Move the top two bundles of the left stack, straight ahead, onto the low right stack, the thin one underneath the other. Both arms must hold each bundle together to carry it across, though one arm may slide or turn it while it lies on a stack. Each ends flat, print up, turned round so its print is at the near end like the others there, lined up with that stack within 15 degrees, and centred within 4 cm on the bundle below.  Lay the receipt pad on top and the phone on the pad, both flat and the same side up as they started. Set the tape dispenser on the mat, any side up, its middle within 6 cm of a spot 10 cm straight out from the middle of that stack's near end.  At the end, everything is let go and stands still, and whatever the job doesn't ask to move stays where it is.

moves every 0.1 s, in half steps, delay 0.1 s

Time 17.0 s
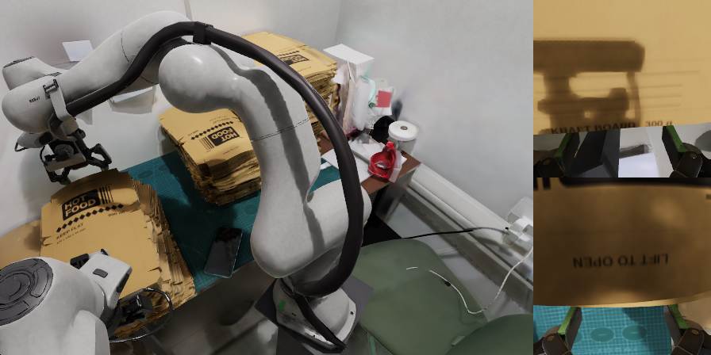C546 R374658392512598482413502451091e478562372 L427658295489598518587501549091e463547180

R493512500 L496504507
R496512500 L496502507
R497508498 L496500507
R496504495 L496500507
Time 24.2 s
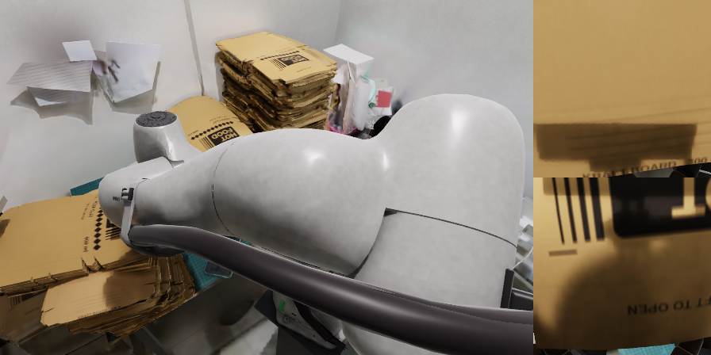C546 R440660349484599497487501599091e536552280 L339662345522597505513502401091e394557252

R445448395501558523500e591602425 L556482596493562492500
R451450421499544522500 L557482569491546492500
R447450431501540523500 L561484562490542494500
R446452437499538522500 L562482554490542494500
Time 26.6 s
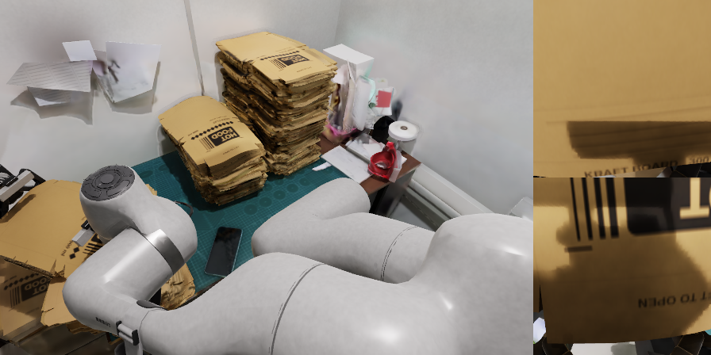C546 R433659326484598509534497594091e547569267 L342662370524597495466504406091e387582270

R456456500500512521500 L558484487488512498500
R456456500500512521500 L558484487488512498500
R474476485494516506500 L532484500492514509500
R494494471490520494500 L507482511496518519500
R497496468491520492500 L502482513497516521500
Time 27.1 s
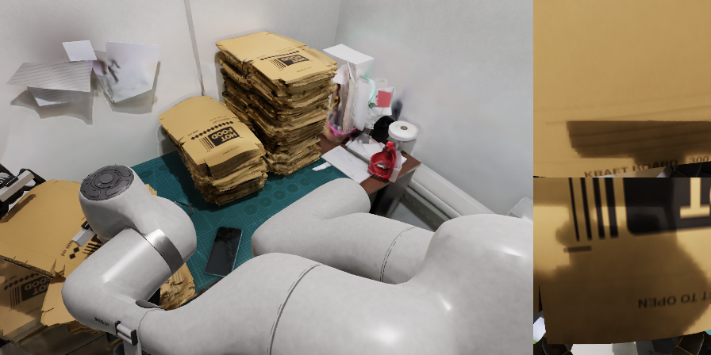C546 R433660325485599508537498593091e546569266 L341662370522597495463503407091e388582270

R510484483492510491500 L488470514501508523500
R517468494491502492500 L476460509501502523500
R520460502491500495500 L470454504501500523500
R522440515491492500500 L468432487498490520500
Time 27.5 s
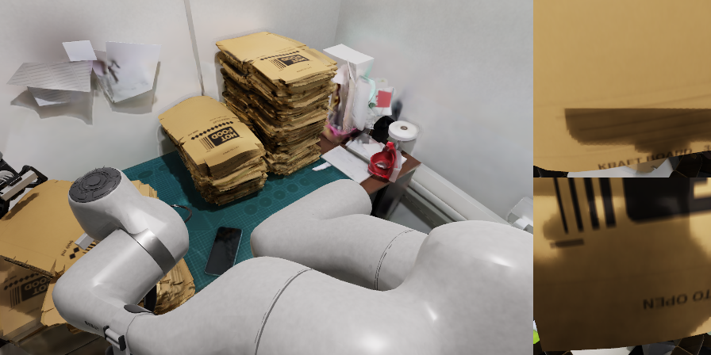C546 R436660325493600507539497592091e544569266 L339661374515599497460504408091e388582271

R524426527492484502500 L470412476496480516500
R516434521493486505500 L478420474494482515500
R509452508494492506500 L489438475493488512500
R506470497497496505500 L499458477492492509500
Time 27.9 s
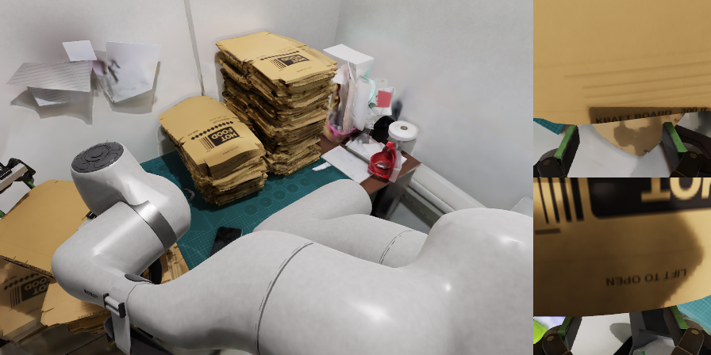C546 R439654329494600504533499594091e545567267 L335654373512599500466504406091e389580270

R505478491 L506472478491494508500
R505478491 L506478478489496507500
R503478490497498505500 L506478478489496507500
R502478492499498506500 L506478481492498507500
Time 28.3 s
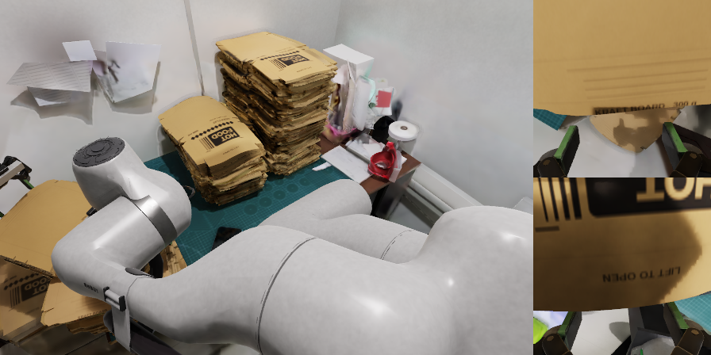C546 R439653329494600503532499595091e545568267 L334653372511599499467502405091e389578269

R501482494 L507480488494498506500
R501488494 L505488491
R502496497 L502496492
L500504496
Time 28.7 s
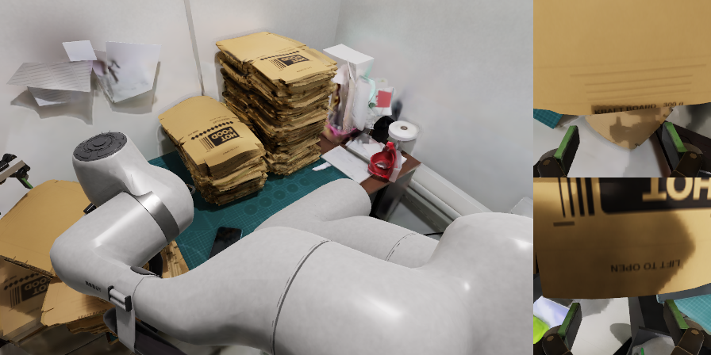C546 R439650328492600503531499595091e547569267 L335650371508600496468499405091e390577269

R502506504 L499506497
R501506503 L497506501
R497504501 L498502503
R497502498 L497500505
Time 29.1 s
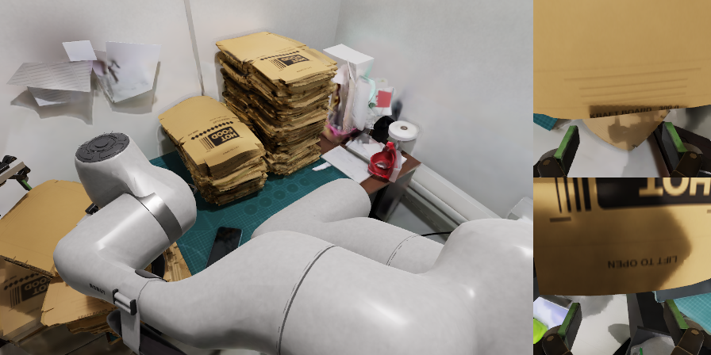C546 R440651328492600504532499595091e548570266 L335651370508600495468498405091e390576269

R495502497 L499500506
R495502497 L499500506
R495502497 L499500506
R494502499 L499500506
R496502500 L499500506
L499500506
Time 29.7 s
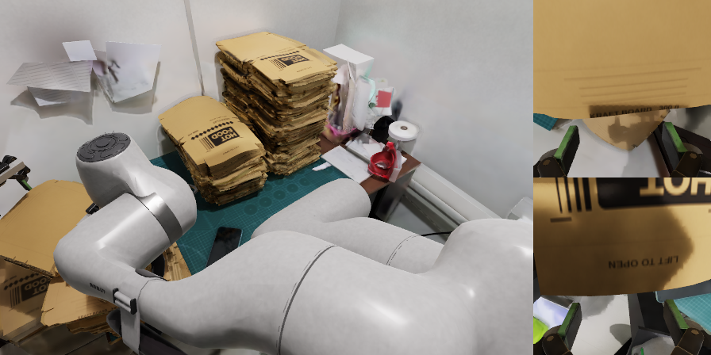C546 R440651328492600503532500595091e548570266 L335650370508600496468498405091e390576269

L500500504
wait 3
R490502522 L513500489
R483502541498502499500 L526500478503502499500
R477502540 L536500472
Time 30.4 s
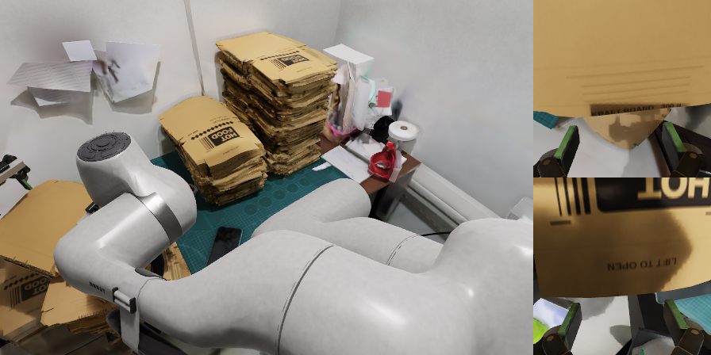C546 R439651330491599504533500594091e546569267 L335651371508600497468500405091e391575268

R472504533 L544498467
R458496522501498503500 L560498463494500490500
R446488513504498509500 L574504464491500483500
R470490488502494508500 L575508446491496483500
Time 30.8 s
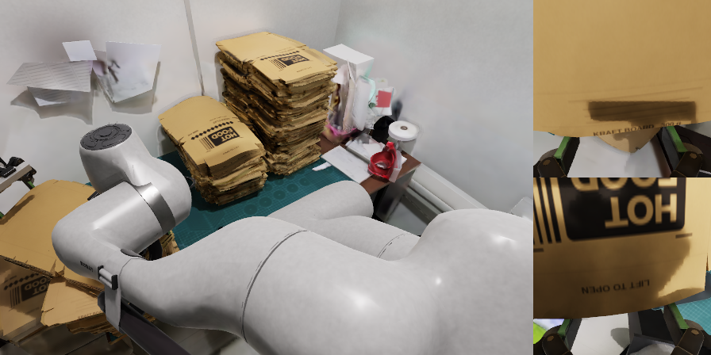C546 R436651335490599503534500594091e542567267 L340651369508600497468499405091e393570265

R490492469502492508500 L584510421491496483500
R508492454502490508500 L595510398490494485500
R523490444502490508500 L605510376488492484500
R519486455502492508500 L603510388488492481500
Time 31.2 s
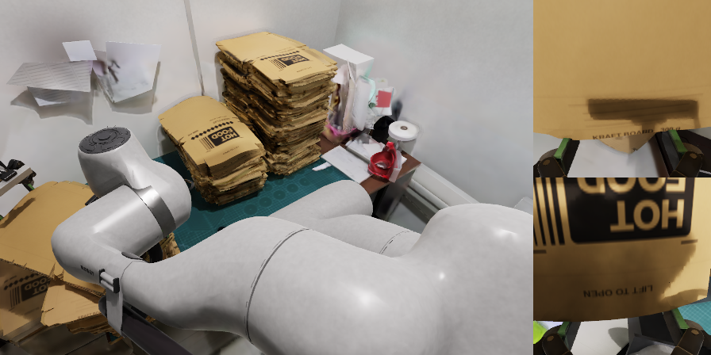C546 R438652330491600502529501596091e546567268 L342651363507600498470500405091e395563260

R525482457504494509500 L608508387488492481500
R528480459504494509500e585572489 L613508387489492482500
R517478470506498510500e565566487 L605508408491494483500
R504476484506500510500 L594506427491496483500
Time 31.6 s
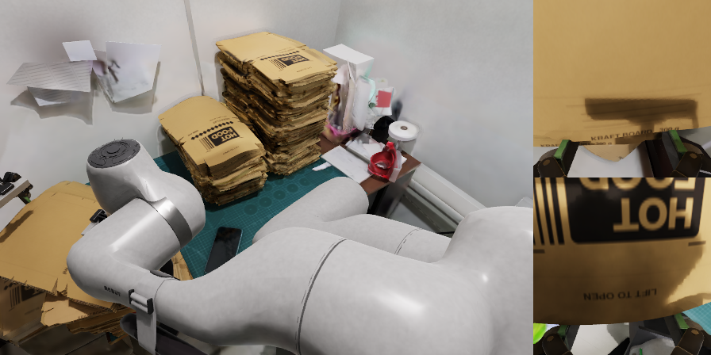C546 R444653323492600500525502597091e554571269 L346651353508600496473498404091e398555254

R512474495505502507500 L555500456495496488500
R522474499504504505500 L519494479500496493500
R535476499502504501500 L492488493505496496500
R538436498 L486446497505496496500
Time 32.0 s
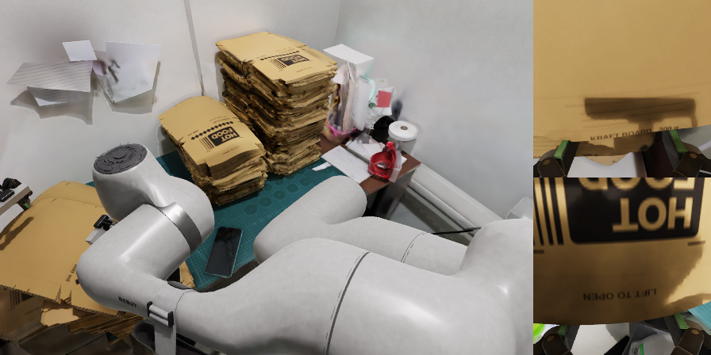C546 R446652323491600499524503597091e559574269 L347651351507600496474498403091e400553251

R540402498 L482406499505498496500
R533404498500518500488 L490404497506482497488
R524420498495534504488e517556478 L501420494509468496488
R521444500493546505476e505556471 L510446490512454495476
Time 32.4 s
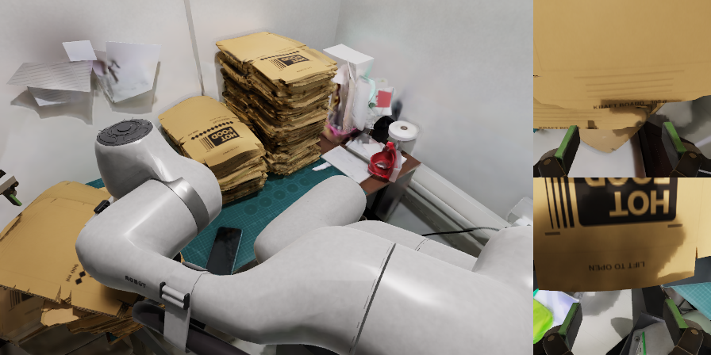C546 R448641322489599496530507595079e561577268 L343640352505600500480501402079e401551249

R520458509491550504487 L514464487512448495488
R518462513487554502486 L514476483515444495486
R514464512485554503500 L515478478516442496500
R511466509482554503500 L516478472517442494500
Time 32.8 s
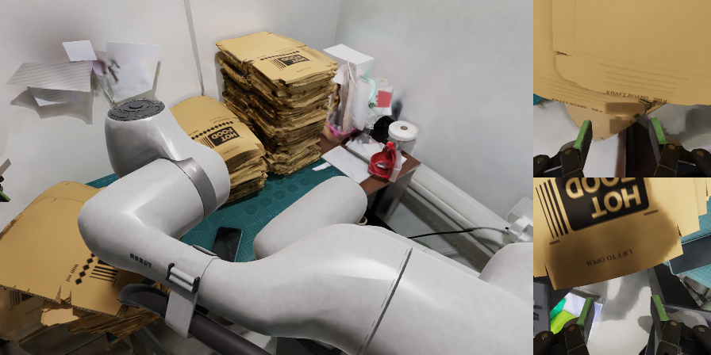C546 R450637323486599492552514584064e560580266 L344635352505600508506507400064e403547245

R509466508479554504500 L516476468517442494500
R511468509479554504500 L518474464518444492500
R511470509477554503500 L518474464518444492500
R513472510478554501500 L517476462519444490500
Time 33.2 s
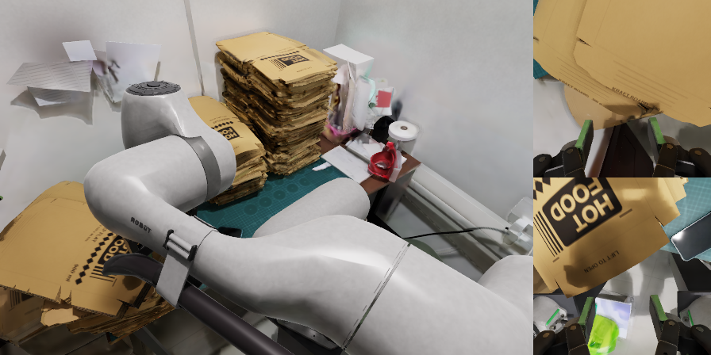C546 R449633325480597484574526563064e556580264 L345632349502598518536516408064e408543239

R515474511477554501500 L518478460519442490500
R514476512475554500500 L518478460520442489500
R514478512475554500500 L519480458520442486500
R514480515474554497500 L520480456521444484500
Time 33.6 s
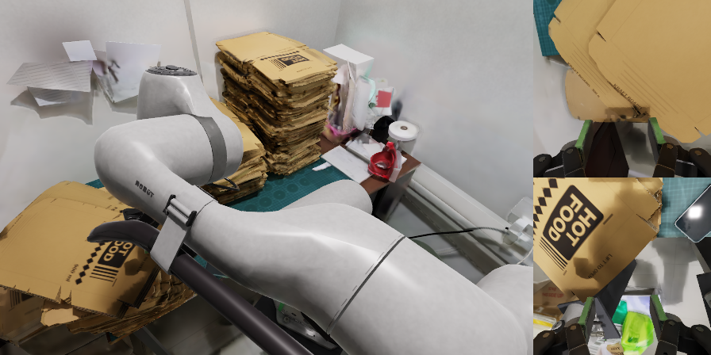C546 R449630328475594477587532538064e551580262 L347629346500596527560522423064e413539232

R514480515472552496500 L519480455521444484500
R513482514472552496500 L519480455521444484500
R513482514471552495500e453512478 L520480454521444484500
R511484513469550494500 L520482454522446482500
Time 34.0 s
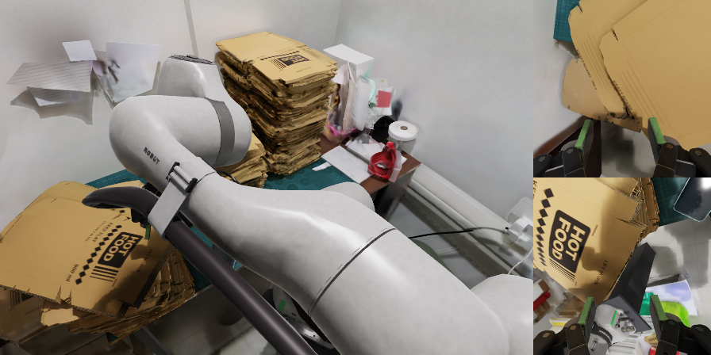C546 R450627331470591471593534510064e545579260 L349627342498593536579524444064e419537226

R511484513468550491500 L521482452523446481500
R510484515467548490500 L521482452523446481500
R510484515464548491500 L519482451524446479500
R508486514462546490500e442476501 L521484452525448477500
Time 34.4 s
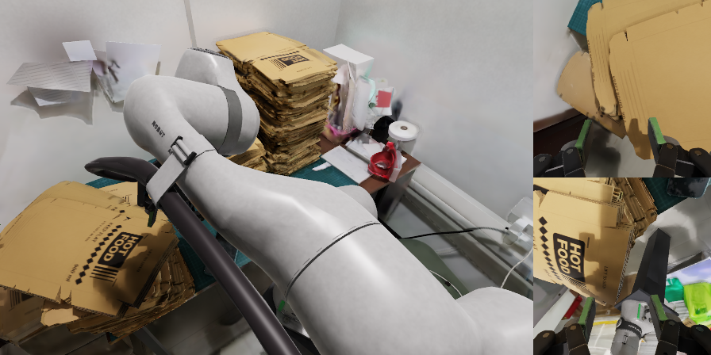C546 R451625335465587466593531482064e538578259 L352626337496589545593521468064e424535219

R506488513460546489500e440468507 L520484449523448476500
R505488515460546486500 L520486449523448476500
R504488516460544486500 L519484451523448476500
R505488515458544485500 L521484452524450474500
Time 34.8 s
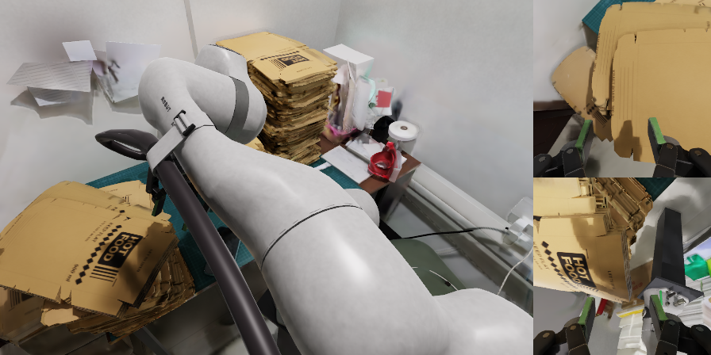C546 R451625338461584462589523460064e531575259 L354625333493585552599513491064e429534214

R504486514455542486500 L522486453525452473500
R504486514455542486500 L524486454526452471500
R503484515454540483500 L525486457526452471500
R503486515454540483500e440448537 L527488458527454469500
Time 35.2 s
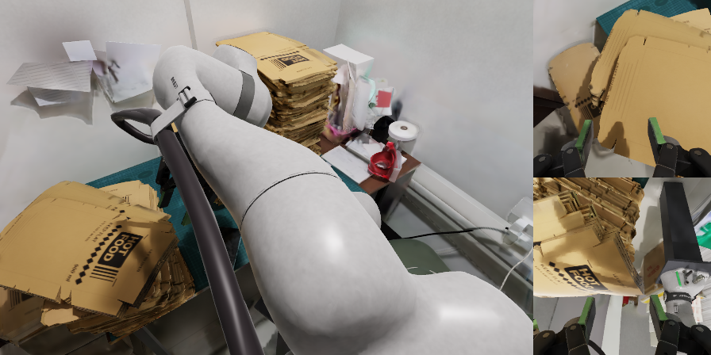C546 R452625342456578455577506436064e523569263 L356625327491579560598498518064e434534208

R501484514453538482500e438448540 L526488459528456467500
R500484516454538480500 L526488459528456467500
R499484518454536480500 L526488459529456466500
R498486515453534478500 L525488461529458466500
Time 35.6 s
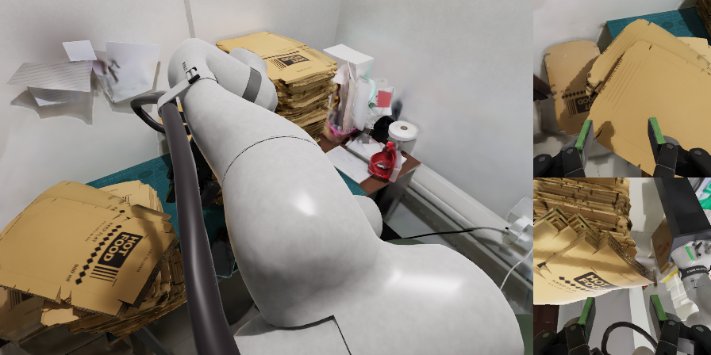C546 R453625346452571449562486423064e516563268 L359625322488573568591480537064e437535202

R497486514453534478500 L525488464530458464500
R497488514451532477500 L524488466530460464500
R497488514451532477500 L524488466531460462500
R498490512451530477500 L523490467529462461500
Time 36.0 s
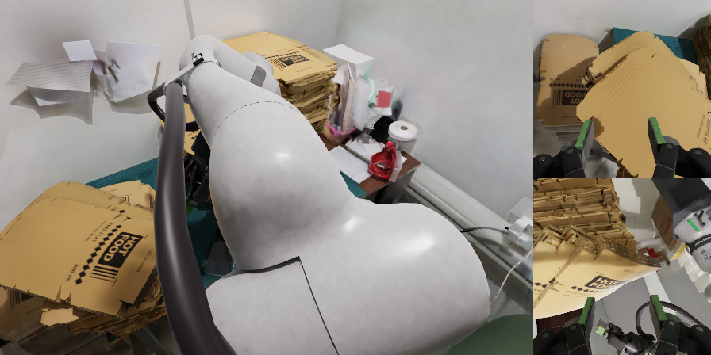C546 R453625348449566444547467418064e512557274 L361626318486567573579462549064e439535198

R498490512449530476500 L522490469529464461500
R498490512450528474500 L521490471532466461500
R498492512450528474500 L520490472532466461500
R496492511450526474500 L518490473532468461500
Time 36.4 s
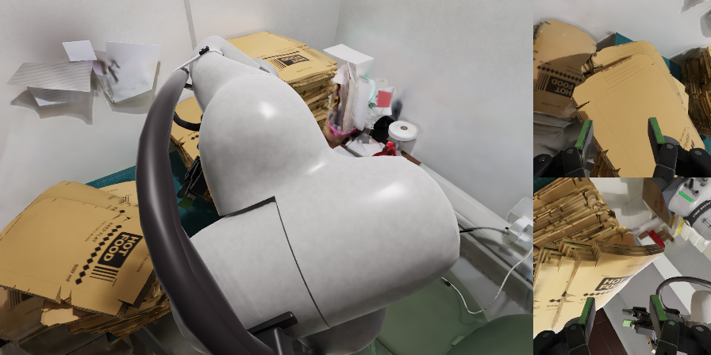C546 R453627351446558439526443422064e507551282 L364627314484559579556440556064e439536193

R496492511448526475500 L517490475532470463500e501512450
R497494510448524475500e469462574 L516490479533472462500e502512453
R496494507448522475500e472464576 L519490483534474460500
R496494507446522474500 L519490488537476459500
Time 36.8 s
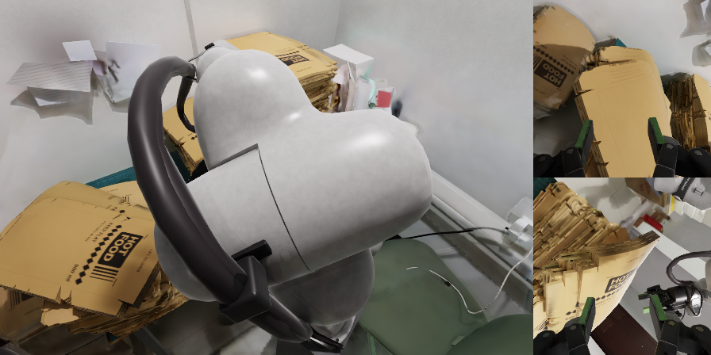C546 R453628353444552436510427432064e504547290 L365629311482553583537426556064e439537190

R496494507447522472500 L516488488537476459500
R495490504461514480500 L512484491529484473500
R496490502461512480500 L508484493530484471500
R496492500457514478500 L507484495532482468500
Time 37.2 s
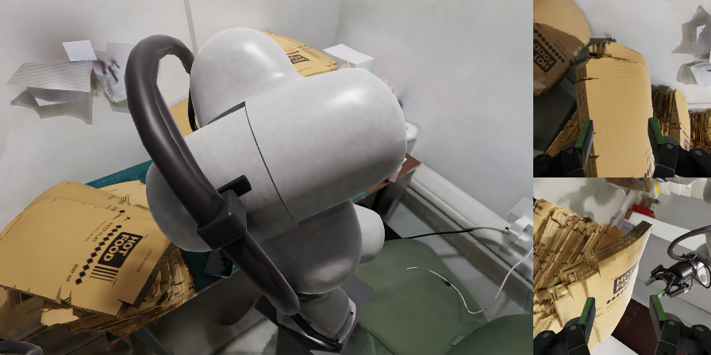C546 R453630355442545432495415448064e502543298 L366631310482547587517415549064e438537188

R497496498450516474500 L507488495536478461500
R496498500447516472500 L506490494538476457500
R496494500460510482500 L503486495530482468500
R496488500471504490500 L500482496521488480500
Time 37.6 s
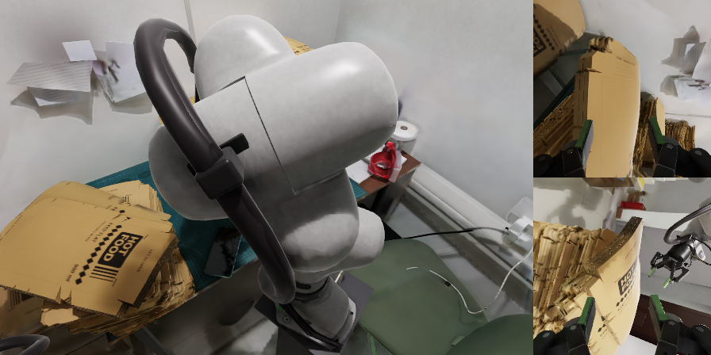C546 R453632355440537429480407468064e502541305 L367633309481538590496408538064e438537187

R496484500482500495500 L498478499515492490500
R496484500489500496500 L497474501513494494500
R497484498491498495500 L499476502512496495500
R499486497493498496500 L499476502512496495500
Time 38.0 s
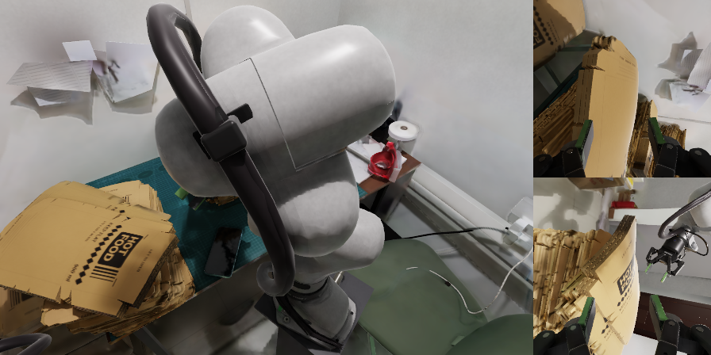C546 R453631355440535428479406472064e502540308 L367632309480537591493407536064e438537187

R499488497493498496500 L498478499511496497500
R501492498 L499484497508498498500
R503496499 L502490497
L502496497
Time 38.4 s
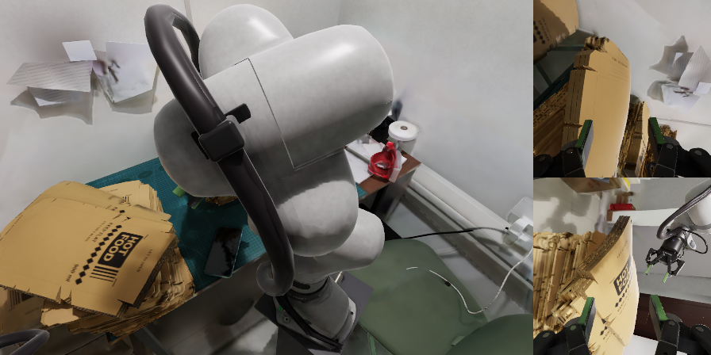C546 R452630355441534427478406474064e502540309 L367630309480533592491406532064e438538186

hold
hold
hold
hold
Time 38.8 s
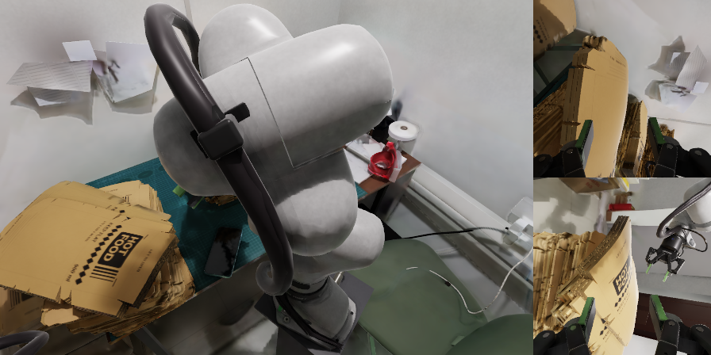C546 R452630355440534427478406474064e502539309 L367630309480533592491406532064e439538185

hold
L499504502
hold
hold
L499504502
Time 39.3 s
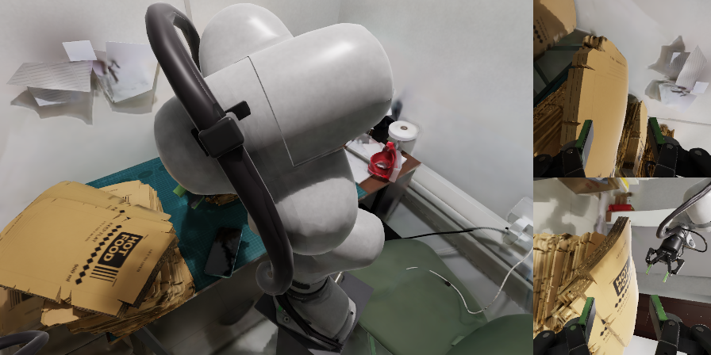C546 R453630355441534427478406474064e502539309 L367630309480533592491406532064e439538185

hold
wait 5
R493528496493500508500 L495532501508500502500
R486556492486502513500 L491560504518500505500
R481574489483502518500 L484578500519498506500
